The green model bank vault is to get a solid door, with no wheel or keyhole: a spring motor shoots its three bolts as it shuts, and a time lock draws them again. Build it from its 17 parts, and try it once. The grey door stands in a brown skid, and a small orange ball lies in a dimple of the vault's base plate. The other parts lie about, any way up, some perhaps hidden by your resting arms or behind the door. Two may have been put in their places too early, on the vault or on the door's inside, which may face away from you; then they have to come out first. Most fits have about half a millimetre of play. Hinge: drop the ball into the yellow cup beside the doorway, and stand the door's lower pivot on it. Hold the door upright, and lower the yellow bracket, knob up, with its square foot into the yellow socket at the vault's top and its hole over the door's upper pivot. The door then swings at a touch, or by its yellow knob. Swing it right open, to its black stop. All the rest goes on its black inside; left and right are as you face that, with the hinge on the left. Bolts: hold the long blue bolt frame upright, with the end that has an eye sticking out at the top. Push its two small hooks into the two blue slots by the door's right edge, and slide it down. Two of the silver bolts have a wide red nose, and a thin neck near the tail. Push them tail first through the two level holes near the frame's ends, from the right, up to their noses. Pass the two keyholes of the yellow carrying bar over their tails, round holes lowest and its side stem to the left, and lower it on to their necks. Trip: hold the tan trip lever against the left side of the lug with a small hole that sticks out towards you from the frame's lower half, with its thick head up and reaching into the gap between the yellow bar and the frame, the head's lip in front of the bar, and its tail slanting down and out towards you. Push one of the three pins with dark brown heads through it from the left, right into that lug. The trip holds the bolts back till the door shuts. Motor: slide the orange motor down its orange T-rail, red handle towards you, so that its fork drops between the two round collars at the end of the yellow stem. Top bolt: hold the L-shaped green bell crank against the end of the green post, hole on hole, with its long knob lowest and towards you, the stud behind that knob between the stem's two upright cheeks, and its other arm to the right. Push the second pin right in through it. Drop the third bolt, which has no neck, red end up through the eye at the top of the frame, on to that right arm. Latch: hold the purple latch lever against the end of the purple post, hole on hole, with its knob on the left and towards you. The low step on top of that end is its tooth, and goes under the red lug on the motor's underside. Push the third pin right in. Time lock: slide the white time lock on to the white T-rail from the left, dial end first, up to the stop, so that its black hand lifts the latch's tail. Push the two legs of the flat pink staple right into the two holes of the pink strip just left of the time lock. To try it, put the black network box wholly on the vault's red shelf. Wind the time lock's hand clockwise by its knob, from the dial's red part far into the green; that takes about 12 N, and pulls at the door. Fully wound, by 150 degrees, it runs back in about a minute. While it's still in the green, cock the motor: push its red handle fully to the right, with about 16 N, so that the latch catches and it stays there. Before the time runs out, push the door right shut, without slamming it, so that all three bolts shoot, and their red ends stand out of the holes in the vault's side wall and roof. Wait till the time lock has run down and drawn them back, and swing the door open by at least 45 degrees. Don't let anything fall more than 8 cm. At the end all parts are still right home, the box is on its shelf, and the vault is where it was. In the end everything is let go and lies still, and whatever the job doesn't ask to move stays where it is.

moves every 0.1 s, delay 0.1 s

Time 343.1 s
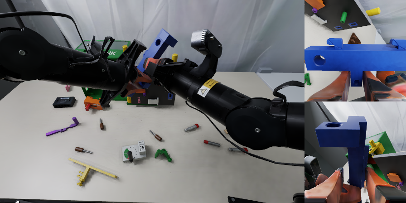C544 R501542330436503577564557551034 L498553324564556552557419517016

R495497509
R497497507
R499498505
R500498504
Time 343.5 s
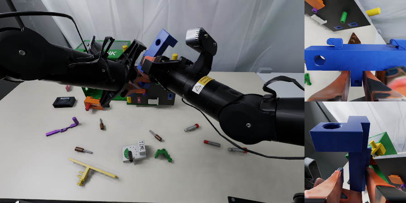C544 R499542331436503577564557551034 L498553324564556552557419517016

R500498503
R500498503
R501499503
R501499503
R501499503
R501499503
R501499503
R500499502
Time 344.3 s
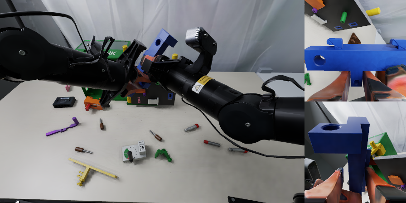C544 R499542332436503577564557551034 L498553324564556552557419517016

hold
R500499500501500500466
R500499500501500500466
R500499500500500500481
